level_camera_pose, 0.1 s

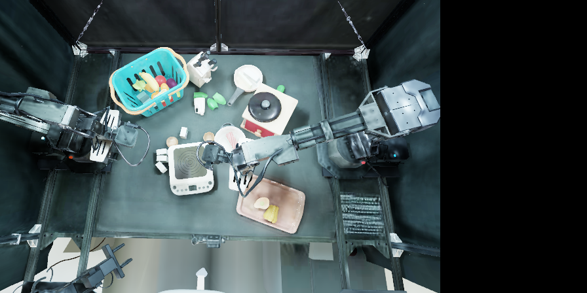R 55 751 133, -5 100 2, -24 1 -97, 56. L -305 725 209, 25 97 -5, 19 0 98, 63. Camera 876, -1 96 27, 100 1 0
R514688283495600502476501403056 L424681302525597495519500598063

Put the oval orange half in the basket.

R518690280499600501477501403057
